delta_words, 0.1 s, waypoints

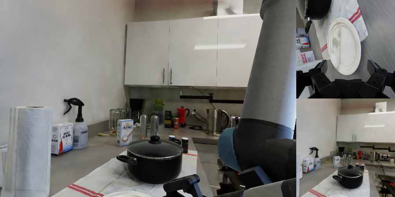R 49 222 236, -49 62 61, 39 78 -48, 80. Camera 320, 0 0 100, 100 -4 0

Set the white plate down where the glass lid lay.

R right 2 up 16 near 2 tipleft 1 open 5
